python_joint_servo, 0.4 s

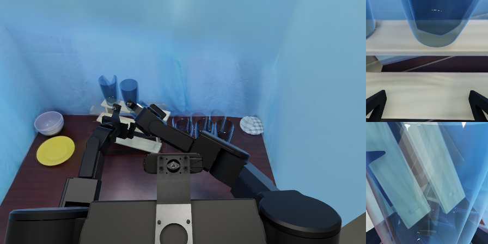R joints -50 -4 64 -68 -9 -11 80, 549 80 154, 62 -6 -78, 58 -64 51, 63. L joints 24 -13 -5 71 15 -17 -36, 597 211 88, 81 -27 -53, -32 -95 0, 94. Camera -114 -1 908, 66 -4 -75, -3 -100 2
right.servo_j([-0.877, -0.075, 1.113, -1.193, -0.156, -0.194, 1.403])
right.gripper.move(0.063)
left.servo_j([0.423, -0.226, -0.094, 1.237, 0.269, -0.305, -0.634])
left.gripper.move(0.094)

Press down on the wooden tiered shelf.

right.servo_j([-0.900, -0.058, 1.130, -1.218, -0.198, -0.208, 1.398])
right.gripper.move(0.022)
left.gripper.move(0.095)
